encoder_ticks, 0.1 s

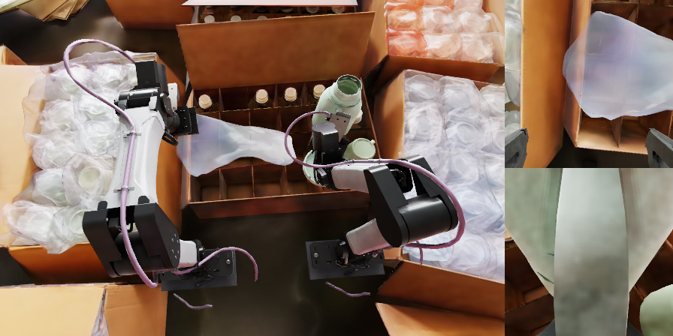R joints 13 94 26 29 31 21, 364 -218 338, 76 -36 -54, -42 -91 2, 14. L joints 3 90 77 -58 -1 -1, 349 234 454, 33 3 -94, 8 -100 -1, 80. Camera -15 48 1099, 34 -2 -94, -7 -100 -1
2191,3112,2339,2382,2403,2288,14,2087,3068,2922,1389,2037,2038,80

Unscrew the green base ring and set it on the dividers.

2193,3107,2326,2389,2397,2285,0,2090,3041,2931,1403,2044,2045,80
